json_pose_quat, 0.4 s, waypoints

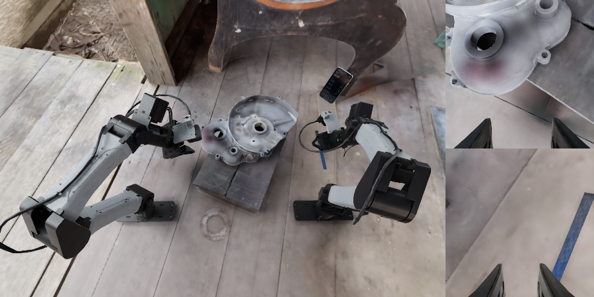R 244 -322 74, 37 29 -88, 38 -91 -14, 28. L 172 146 189, 23 -58 -78, -97 -19 -15, 46. Camera -198 40 850, 47 0 -88, 0 -100 0
{"right": {"position": [0.244, -0.322, 0.074], "rotation": [0.114, -0.955, -0.172, -0.215], "gripper": 0.028}, "left": {"position": [0.172, 0.146, 0.189], "rotation": [0.151, 0.715, -0.617, 0.292], "gripper": 0.046}}

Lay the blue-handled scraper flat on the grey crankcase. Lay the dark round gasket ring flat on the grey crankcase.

{"right": {"position": [0.249, -0.358, 0.057], "rotation": [0.016, -0.997, -0.022, -0.072], "gripper": 0.029}, "left": {"position": [0.019, 0.110, 0.160], "rotation": [0.143, 0.705, -0.687, 0.104]}}
